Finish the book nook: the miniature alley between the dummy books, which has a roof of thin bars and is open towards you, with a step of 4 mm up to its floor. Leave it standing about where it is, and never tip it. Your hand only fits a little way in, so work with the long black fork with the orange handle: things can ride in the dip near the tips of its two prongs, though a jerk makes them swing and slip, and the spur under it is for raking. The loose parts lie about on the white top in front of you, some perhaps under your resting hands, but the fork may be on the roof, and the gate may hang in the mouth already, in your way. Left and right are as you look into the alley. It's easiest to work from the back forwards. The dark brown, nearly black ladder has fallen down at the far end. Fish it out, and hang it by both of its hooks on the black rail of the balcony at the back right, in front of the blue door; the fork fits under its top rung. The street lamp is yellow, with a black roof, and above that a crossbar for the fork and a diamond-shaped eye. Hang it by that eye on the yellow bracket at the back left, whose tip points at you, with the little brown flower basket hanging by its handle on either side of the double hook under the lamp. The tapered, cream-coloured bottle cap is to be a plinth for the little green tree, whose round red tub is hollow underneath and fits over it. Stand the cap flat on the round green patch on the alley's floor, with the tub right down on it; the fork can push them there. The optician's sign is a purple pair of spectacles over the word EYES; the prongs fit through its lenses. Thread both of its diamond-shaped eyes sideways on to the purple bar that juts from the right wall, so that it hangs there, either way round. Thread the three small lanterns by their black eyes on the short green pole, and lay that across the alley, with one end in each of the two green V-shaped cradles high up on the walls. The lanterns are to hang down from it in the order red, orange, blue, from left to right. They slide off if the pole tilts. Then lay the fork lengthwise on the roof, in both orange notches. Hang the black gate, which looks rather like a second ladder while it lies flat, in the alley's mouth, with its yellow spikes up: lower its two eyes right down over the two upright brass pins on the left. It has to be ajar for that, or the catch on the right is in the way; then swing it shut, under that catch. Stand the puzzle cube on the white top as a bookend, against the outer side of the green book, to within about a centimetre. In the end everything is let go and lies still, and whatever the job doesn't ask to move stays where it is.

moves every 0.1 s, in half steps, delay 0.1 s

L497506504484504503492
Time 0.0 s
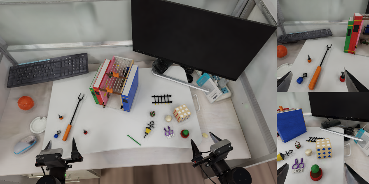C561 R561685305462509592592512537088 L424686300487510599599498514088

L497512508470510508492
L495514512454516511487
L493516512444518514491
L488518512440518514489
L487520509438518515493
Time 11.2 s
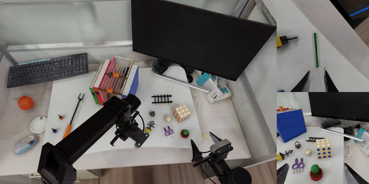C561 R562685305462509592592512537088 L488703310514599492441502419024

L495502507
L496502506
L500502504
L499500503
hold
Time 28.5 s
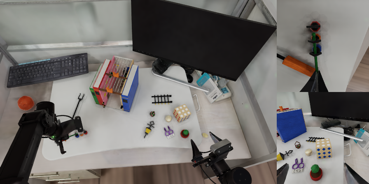C561 R561685305462509592592512537088 L422705307511599509541503409003

L503504501
hold
hold
hold
hold
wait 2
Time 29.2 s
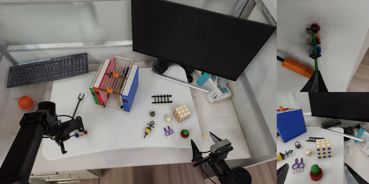C561 R561685305462509592592512537088 L422705307511599508542503409003

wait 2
L503500501
L506498504
L509498505
L510500506
L509502505500502500498
L509502505
L512502505
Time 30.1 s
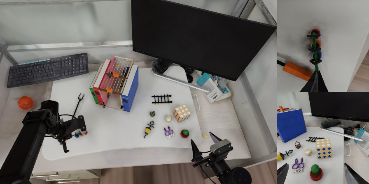C561 R561685305462509592592512537088 L424705308511599508541503409003

L512502505500498500498
L514500506
L514498506500500500498
L509498505
hold
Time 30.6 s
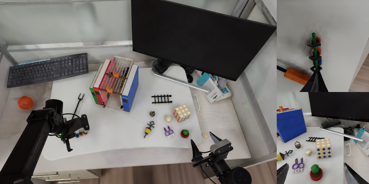C561 R561685305462509592592512537088 L428706309511599508541503409003

L499494498
L501488497
L500484496
L500482496
L503476492497498499498
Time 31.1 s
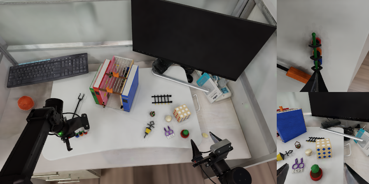C561 R561685305462509592592512537088 L428703309511599508541503409003

L507470488497494499498
L539478479499478498498
L568490471500462500498
L599498478499454498498
L608500493500450500498
